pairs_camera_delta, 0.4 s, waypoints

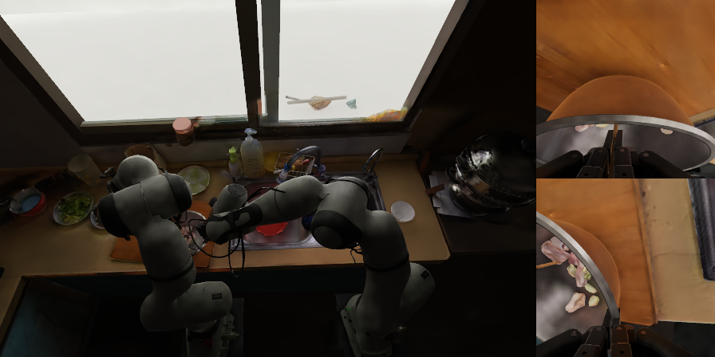R -264 264 1193, -44 64 63, 88 45 15, 4. L -392 212 1230, 44 82 36, 76 -56 34, 5. Camera 1235, -2 -54 -84

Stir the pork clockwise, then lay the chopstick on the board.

R: position x=+1 y=+3 z=-1 rotation rx=-0.2 ry=+0.0 rz=-0.4 grip=-3 | L: position x=+58 y=-2 z=-1 rotation rx=+0.6 ry=-0.3 rz=-0.2 grip=-5
